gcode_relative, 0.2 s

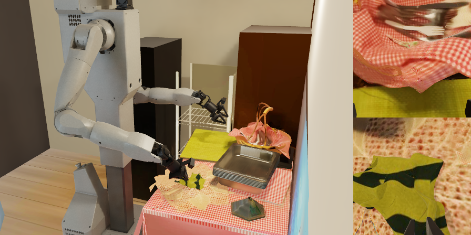R 510 -271 63, 47 44 -77, 15 -89 -42, 10. L 600 302 180, 79 9 -61, -1 -99 -15, 89. Base. Camera 893 -1649 900, -28 90 -34, 95 30 0

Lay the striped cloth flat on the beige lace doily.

T1 G91 G1 X0.9 Y-1.4 Z-13.8 A0.2 B-0.2 C0.1 S5.7
